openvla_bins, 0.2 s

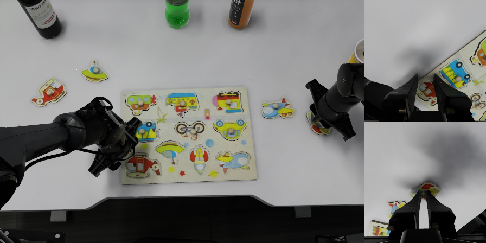R 313 -3 881, 0 33 95, 49 83 -29, 12. L -136 73 857, 1 32 95, 61 -75 25, 33. Camera 853, 0 -32 -95

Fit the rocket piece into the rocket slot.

126 122 112 128 127 124 0 126 133 133 124 124 129 88
